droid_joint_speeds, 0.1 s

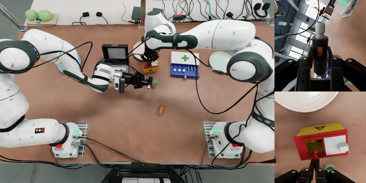R joints 23 49 26 -75 -9 109 48, 487 -38 118, -26 1 -97, -1 -100 0, 8. L joints 7 42 -45 -129 -100 122 -128, 309 -20 183, -22 -97 -1, -42 11 -90, 29. Camera -11 32 940, 33 2 -95, -1 -100 -3

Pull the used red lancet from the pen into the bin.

[0.00, 0.00, 0.00, 0.01, 0.00, -0.01, 0.00, 1.00, -0.06, 0.03, 0.08, 0.12, 0.21, -0.08, 0.48, 1.00]
